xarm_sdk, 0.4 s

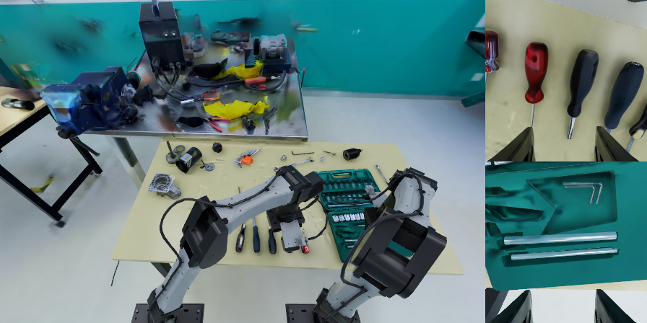R 223 -416 111, 0 0 -100, 1 -100 0, 44. L 229 -121 112, -1 3 -100, -22 98 3, 43. Camera -113 -15 809, 68 2 -74, 1 -100 -3
right.set_servo_cartesian([222.9, -415.5, 110.8, 179.9, 0.2, 0.3])
right.set_gripper_position(377)
left.set_servo_cartesian([229.1, -121.0, 112.0, 178.3, -0.4, -167.3])
left.set_gripper_position(373)

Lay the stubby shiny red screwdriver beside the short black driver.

right.set_servo_cartesian([222.8, -415.3, 111.0, 179.9, 0.1, 0.2])
right.set_gripper_position(384)
left.set_servo_cartesian([228.8, -117.5, 124.8, 179.9, 0.3, -166.1])
left.set_gripper_position(385)
